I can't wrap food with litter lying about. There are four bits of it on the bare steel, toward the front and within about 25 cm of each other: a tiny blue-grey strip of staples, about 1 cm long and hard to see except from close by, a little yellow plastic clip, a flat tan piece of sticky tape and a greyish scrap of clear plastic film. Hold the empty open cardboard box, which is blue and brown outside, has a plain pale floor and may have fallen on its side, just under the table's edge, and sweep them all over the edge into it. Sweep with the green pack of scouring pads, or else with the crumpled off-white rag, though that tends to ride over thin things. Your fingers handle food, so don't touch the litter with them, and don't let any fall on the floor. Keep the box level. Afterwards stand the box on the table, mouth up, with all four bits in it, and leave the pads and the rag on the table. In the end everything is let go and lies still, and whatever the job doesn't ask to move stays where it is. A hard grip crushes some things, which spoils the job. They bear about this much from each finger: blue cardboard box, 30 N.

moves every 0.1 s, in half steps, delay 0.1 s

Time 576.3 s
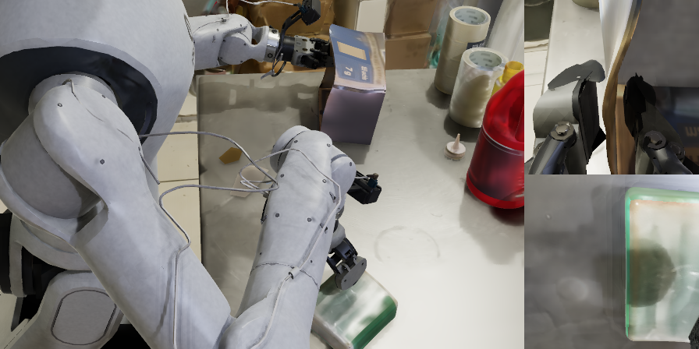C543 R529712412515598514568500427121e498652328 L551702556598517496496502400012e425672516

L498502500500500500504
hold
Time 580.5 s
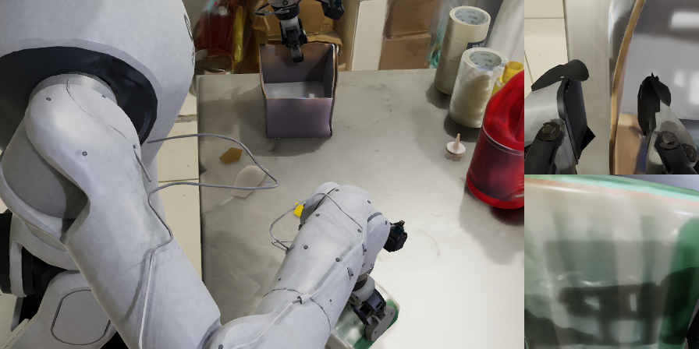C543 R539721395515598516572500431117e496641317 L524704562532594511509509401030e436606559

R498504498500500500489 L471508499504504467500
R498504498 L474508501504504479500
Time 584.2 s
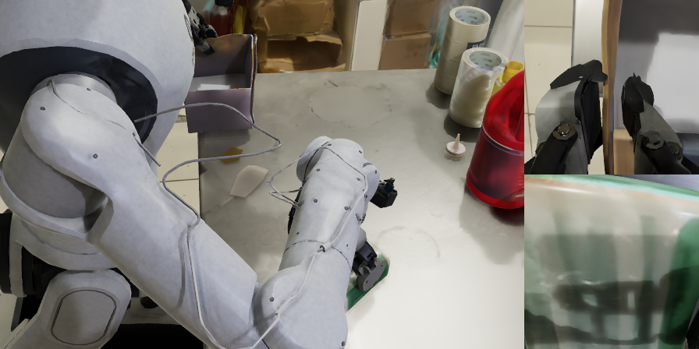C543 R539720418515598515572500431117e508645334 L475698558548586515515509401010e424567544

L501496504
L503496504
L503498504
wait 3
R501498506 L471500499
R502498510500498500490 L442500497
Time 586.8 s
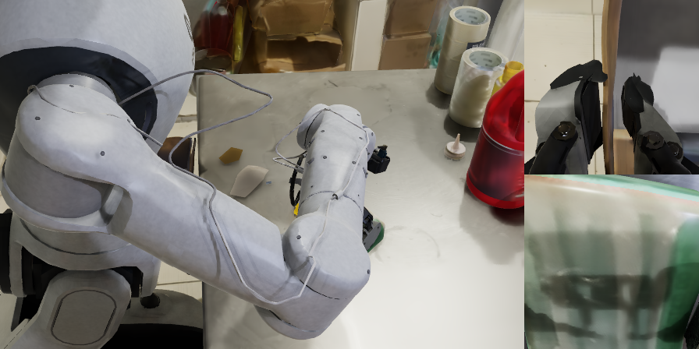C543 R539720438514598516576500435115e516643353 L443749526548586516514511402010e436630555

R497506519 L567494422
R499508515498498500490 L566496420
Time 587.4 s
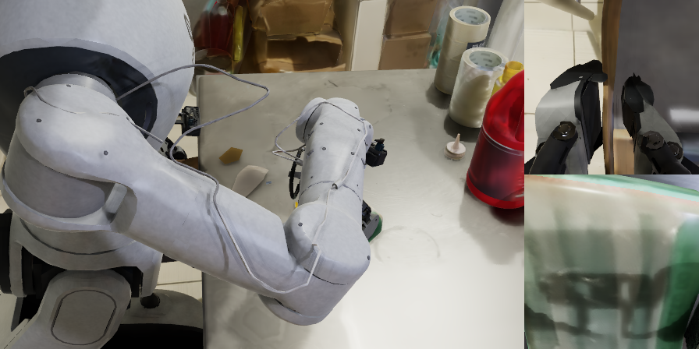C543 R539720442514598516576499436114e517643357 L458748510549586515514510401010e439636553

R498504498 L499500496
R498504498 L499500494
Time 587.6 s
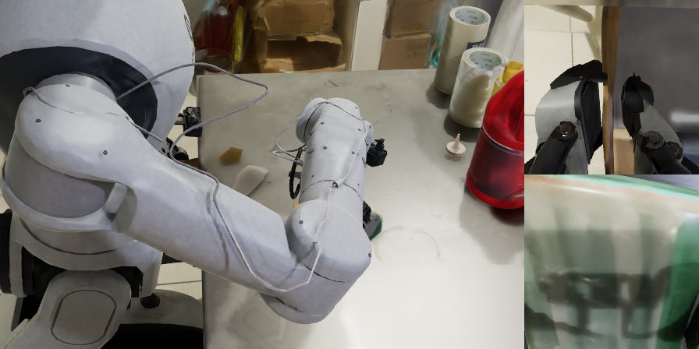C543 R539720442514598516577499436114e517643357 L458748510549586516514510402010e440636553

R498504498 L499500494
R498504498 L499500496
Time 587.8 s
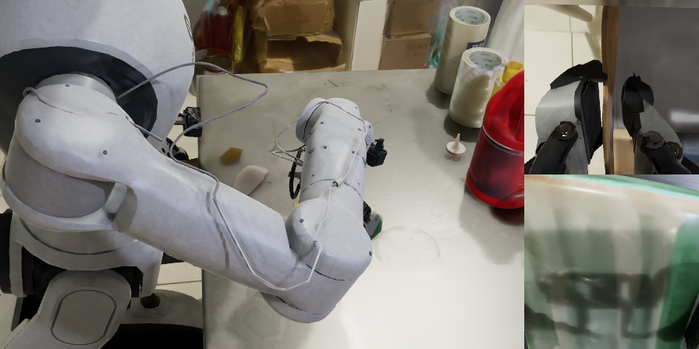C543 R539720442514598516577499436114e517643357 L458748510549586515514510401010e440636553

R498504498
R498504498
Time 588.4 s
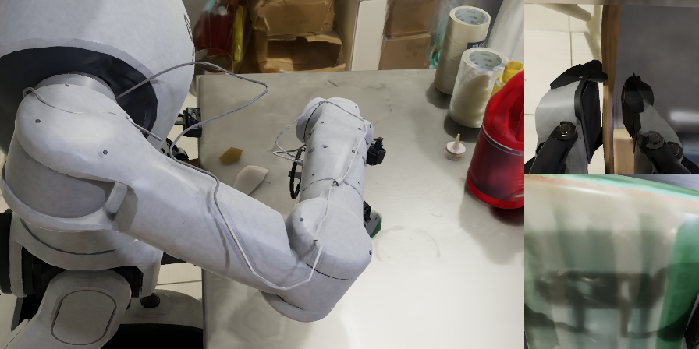C543 R539720444514598517579500439114e517643359 L458748509549586515514509401010e440636553

R454504549498472502490
R447506551498470502490
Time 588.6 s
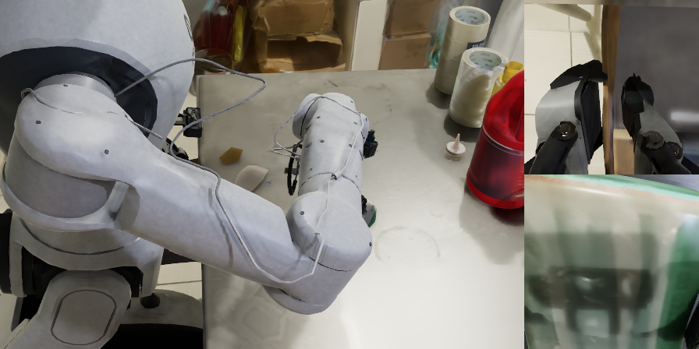C543 R535720450512598518585500447114e517643362 L458748509549586515514509401010e440636553

R444508549498472502490
R445506543498476500490
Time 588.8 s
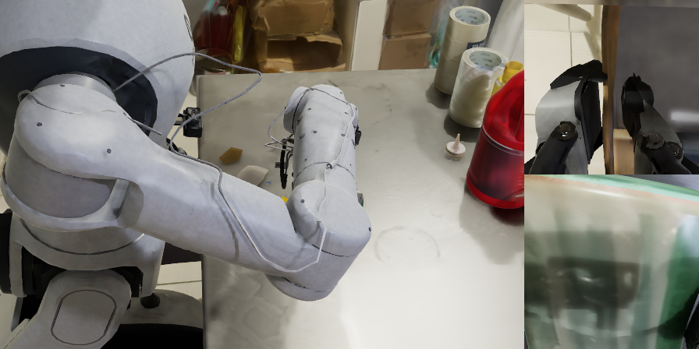C543 R531720455510598520590500455114e518643366 L458748509549586515514509401010e440636553

R441506544498476502490
R438506540498476502490
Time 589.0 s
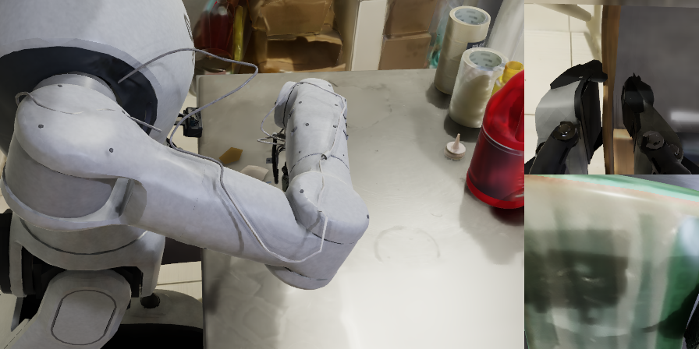C543 R525720460509598520593499463114e517643370 L458748509549586515514509401010e440636553

R440508538498478502490
R437508534498480502490
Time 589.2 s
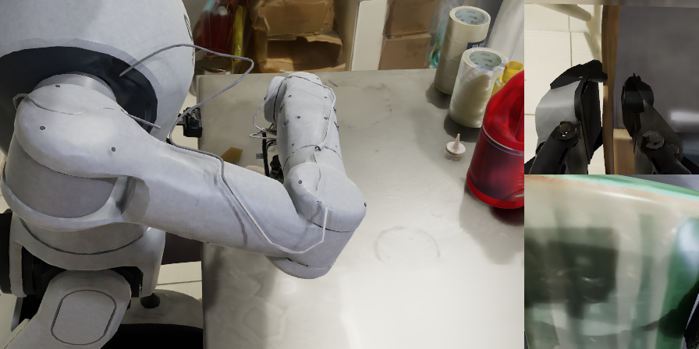C543 R520720464507598521596499470114e517643374 L458748509549586515514509401010e440636553

R435508531498482502490 Le512502498
R430508528498482502490 Le514504497
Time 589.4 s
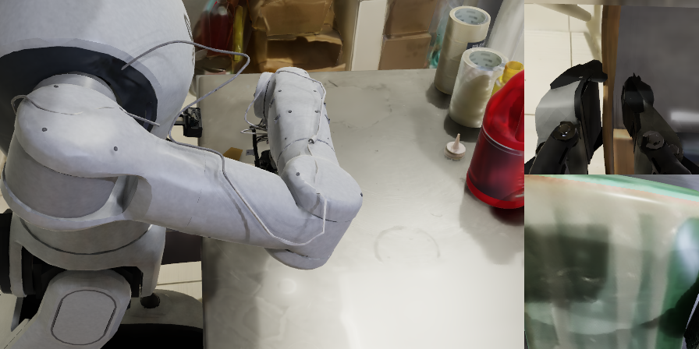C543 R515720468506598521597499476114e516643378 L458748509548586516515509402010e440636553

R428508526498484502490
R427508522498486502490
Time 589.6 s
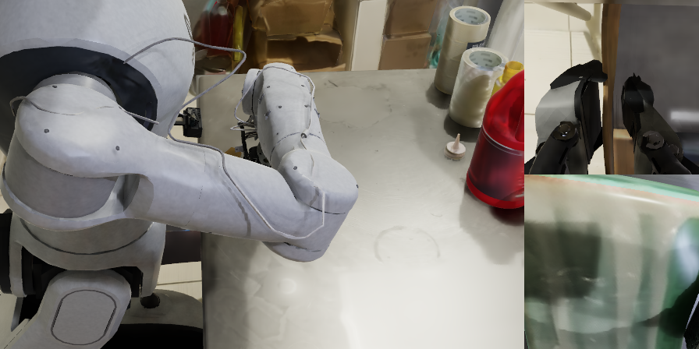C543 R509720471505597522598499481114e515644381 L458748509549586515514509401010e441636553

R426508518498488502490e492496534
R423508515498488502490e492496532
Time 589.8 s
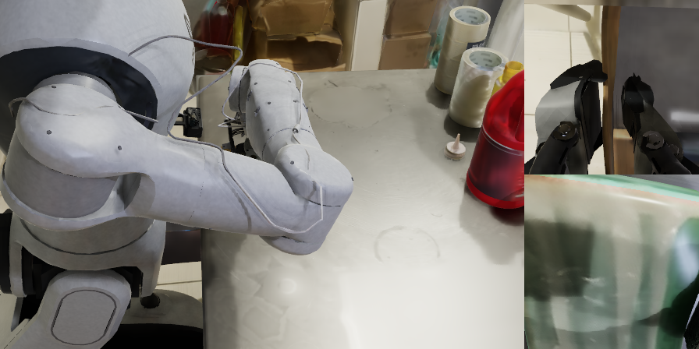C543 R503720474504597522599499484114e515644384 L458748509549586515514509401010e441636553

R423508511496488501490
R424508506496492503490
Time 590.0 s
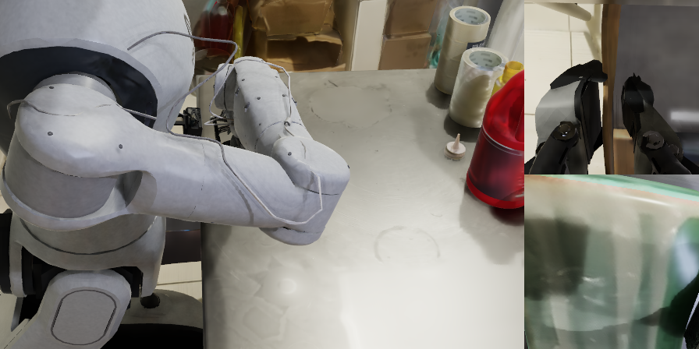C543 R496720475504597522599499488114e514643387 L458748509549586515514509401010e441636553

R421508503498494502490
R422508497
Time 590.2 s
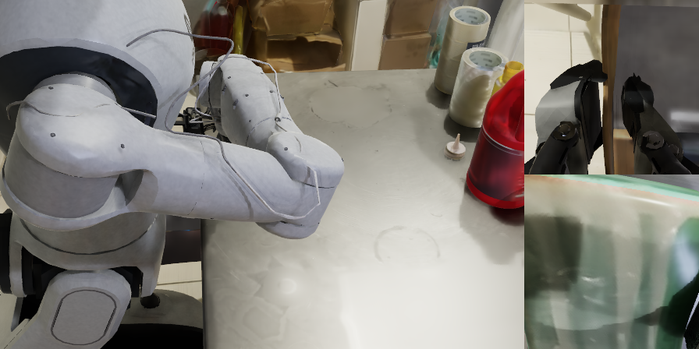C543 R489720477504597522599499488114e512644390 L458748509549586515514509401010e441636553

R420508495496496503490
R437508492
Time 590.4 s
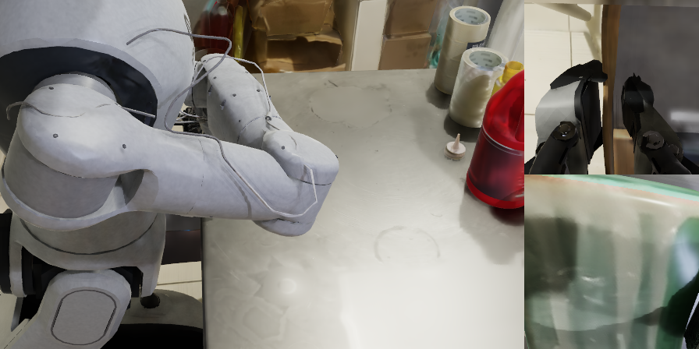C543 R482720477504597523599499489114e511645392 L458748509549586515514509401010e441636553

R453508491 Le514504497
R494506477 Le516504497
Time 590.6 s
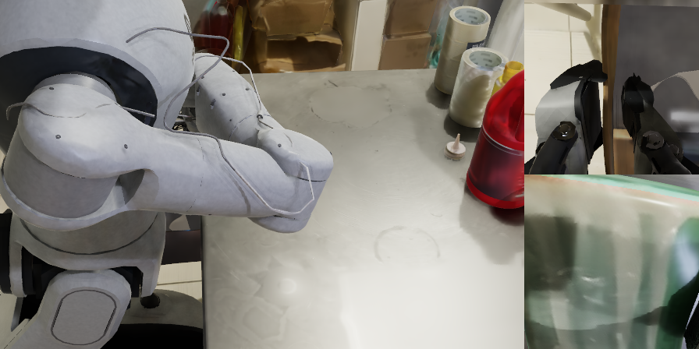C543 R478720477503597522599499489114e510646393 L458748509548586516515509402010e442637553

R522502467
R560502454498498500490
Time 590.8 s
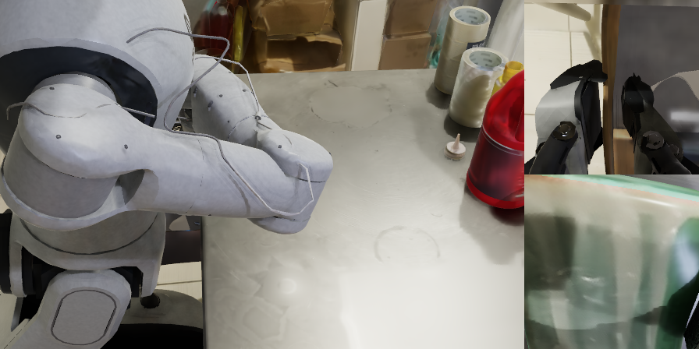C543 R478720474502598522600500491114e511645391 L458748509549586515514509401010e443637553

R582500448
R598502459
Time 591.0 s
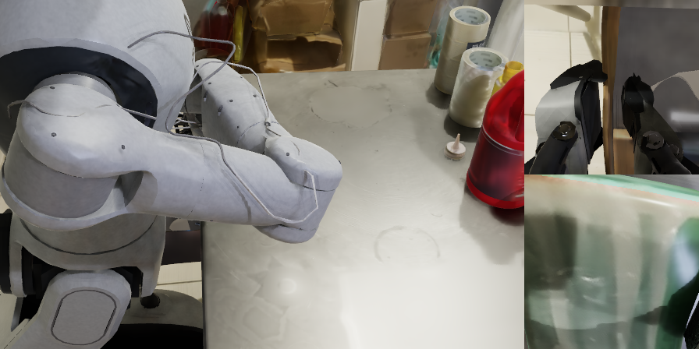C543 R485719470501598522600501493114e514644385 L458748509549586515514509401010e443637553

R603504474498500498490
R598504510e512476498 L500500508
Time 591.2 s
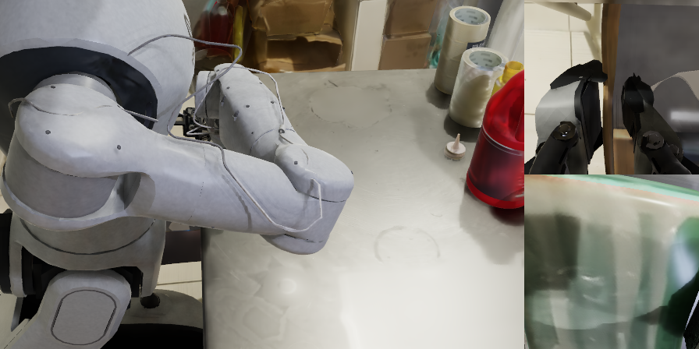C543 R494719468500598522600501495112e516642382 L458748509549586515514509401010e443637553

R595504537497506496493 L497500519
R576504565499506496494 L497500537
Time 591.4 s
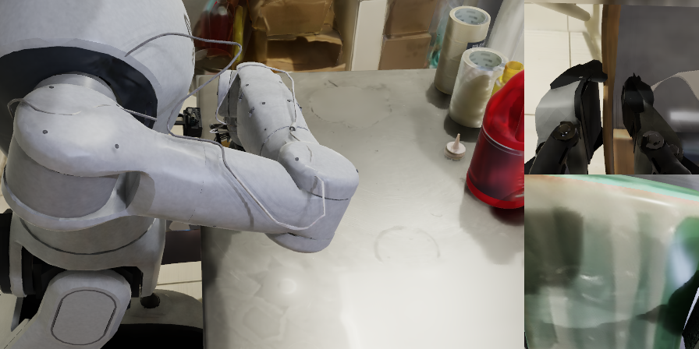C543 R501719472500598521600502495112e516641384 L458748510549586514514508401010e443635553

R558504581499506496494 L495500550
R535504589500496498490 L496500556
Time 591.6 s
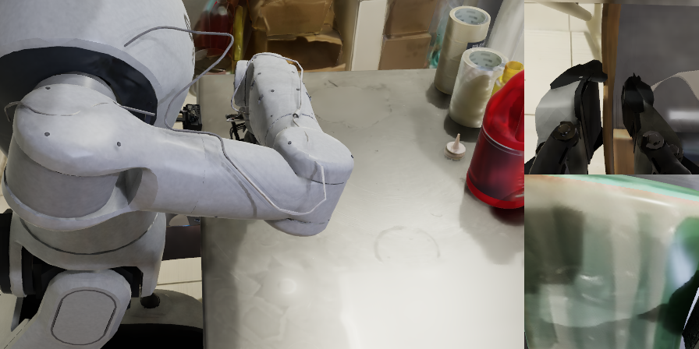C543 R507719480501598521600501494112e514640391 L457748514549586514514508401010e442633554

R521506590500486498490 L496500554
R508508566502486500504 L496500544
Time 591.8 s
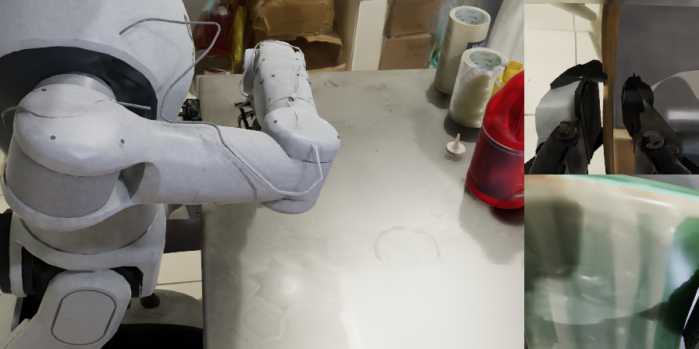C543 R509719489500598520600500500112e510639399 L457748519549586514514508401010e442630555

R502510540502488500500 L496500533
R503512514500494500500 L497500519
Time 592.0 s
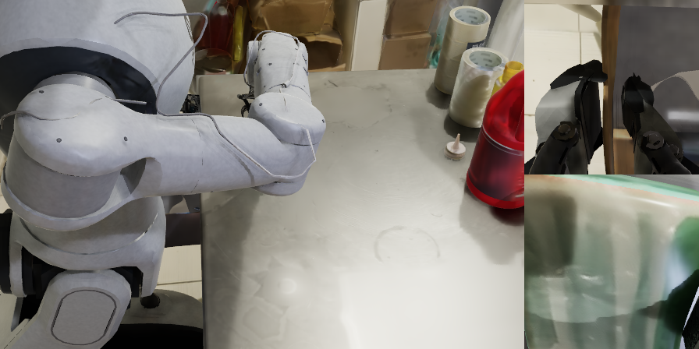C543 R509720493499598521600500505112e508639404 L457748522549586515514509401010e441629556

R503506506e491510506 L500500510
R502504500 L501500504
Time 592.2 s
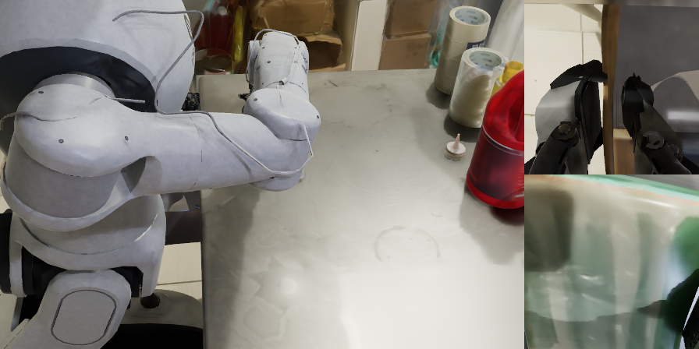C543 R509720494499598521600500506112e507639405 L457748523549586515514509401010e441628556

R502504500 L499500504
R502504498 L499500504
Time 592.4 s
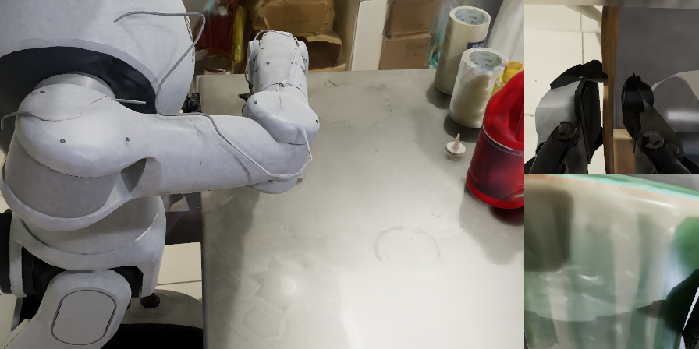C543 R509720494499598521600500506112e506640405 L457748523549586515514509401010e441628556

R502504498 L499500504
R502504498 L499500504
R502504498
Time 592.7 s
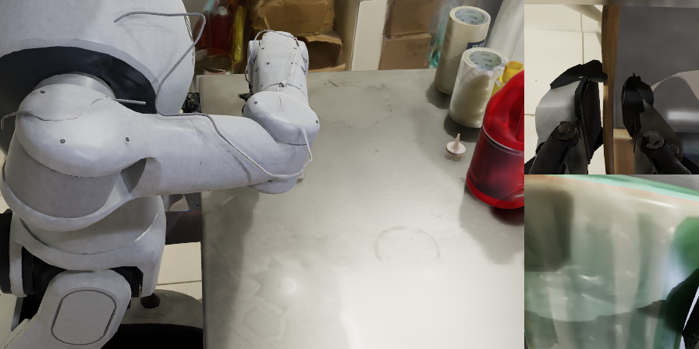C543 R509720494499598521600500506112e506640405 L457748523549586515514509401010e441628556

R502504498
R502504498
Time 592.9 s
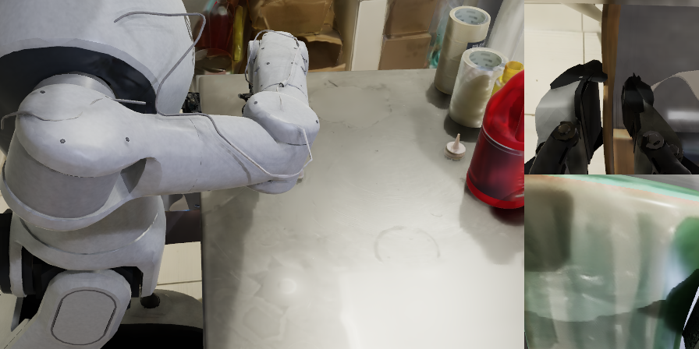C543 R509720494499598521600500506112e506640405 L457748523549586515514509401010e441628556

R502504498
R487502498
R475498497
R450500495
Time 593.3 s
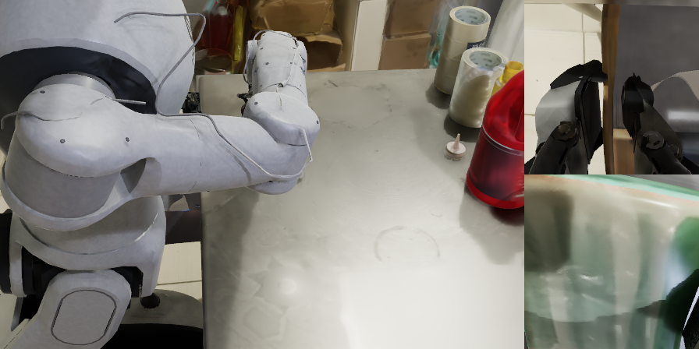C543 R508720494499598522600499505112e506640405 L457748523549586515514509401010e441628556

R436504494
R431506493
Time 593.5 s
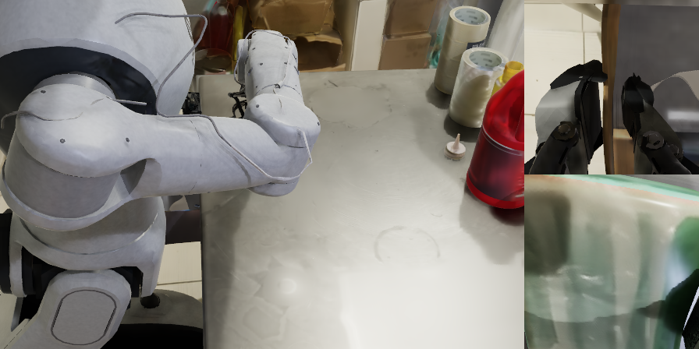C543 R502719494500598522600499504112e506641405 L457748523549586515514509401010e441628556

R431506491
R429506489
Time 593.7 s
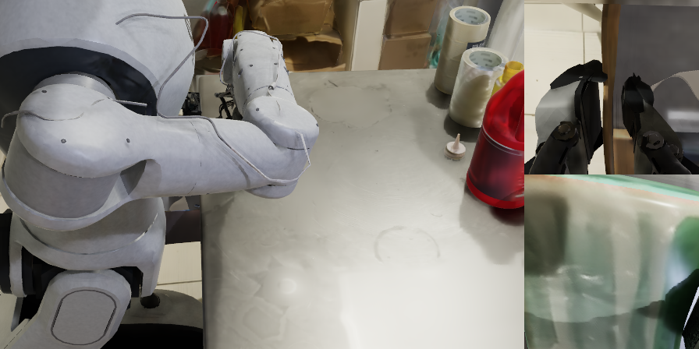C543 R495719494500598522600499504112e506642405 L457748523549586515514509401010e441628556

R429506489
R427506490e484522503
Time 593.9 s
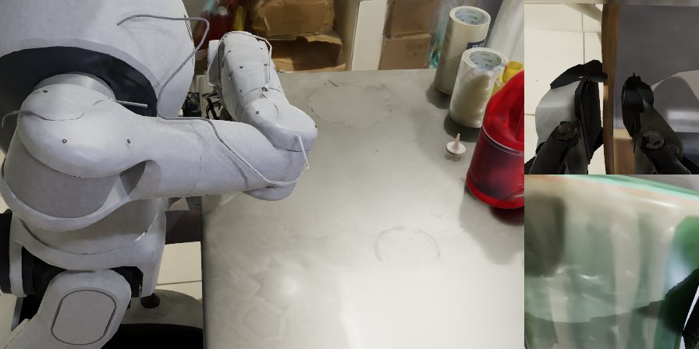C543 R489719494500597522600499504112e505643405 L457748523549586515514509401010e441628556

R427506490e481524506
R437506492
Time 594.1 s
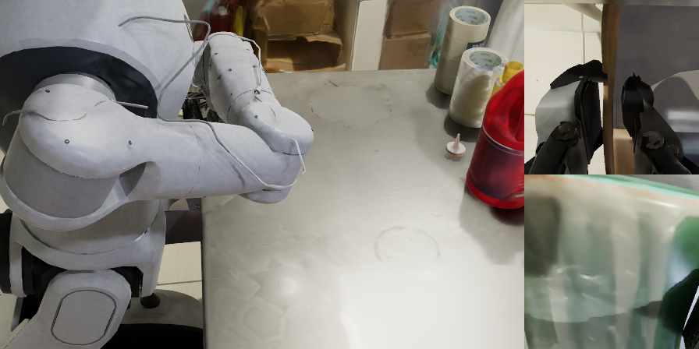C543 R483719493500598522600499504112e504645405 L457748523549586515514509401010e441628556

R454506493
R497504486
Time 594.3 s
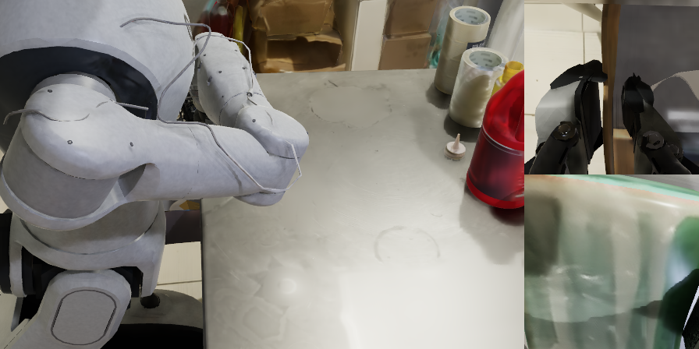C543 R478720493499598522600500505112e503646405 L457748523549586515514509401010e441628556

R527500481
R562498472
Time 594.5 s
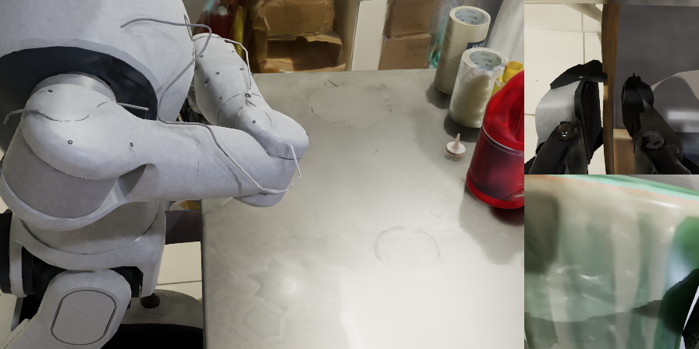C543 R479719492498598522600501506112e504646404 L457748523549586515514509401010e441628556

R583498466
R591500464
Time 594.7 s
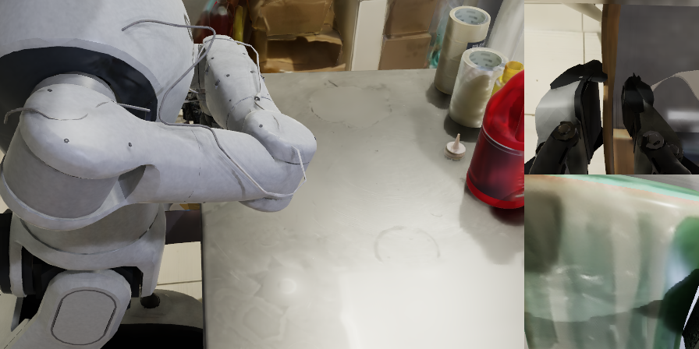C543 R487719488498598521600500506112e507645400 L457748523549586515514509401010e441628556

R589500465
R570500472
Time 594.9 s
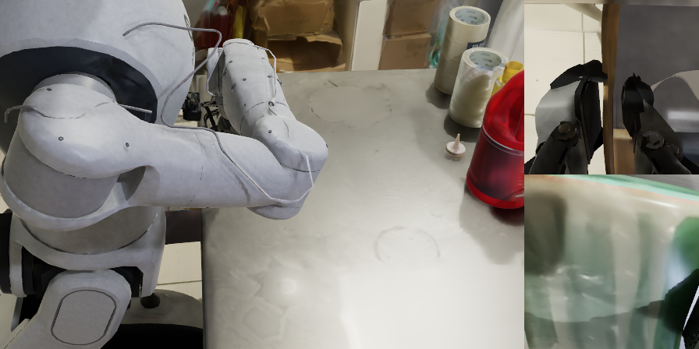C543 R495719485498598521600500507112e510644396 L457748523549586515514509401010e441628556

R553500480
R527500491
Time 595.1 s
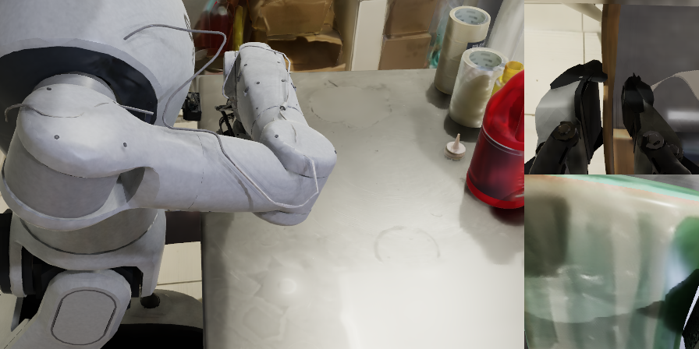C543 R500719483498598521600500506112e511643394 L457748523549586515514509401010e441628556

R513500495
R504500497
